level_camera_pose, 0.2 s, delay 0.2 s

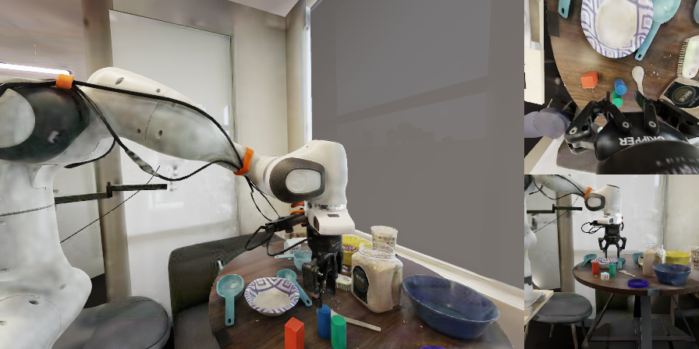R 133 309 451, -1 100 0, 71 1 70, 58. Camera 400, 0 7 100, 100 2 0
R533577363499600500571501570058

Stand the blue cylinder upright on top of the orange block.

R534587363500600500571500571058
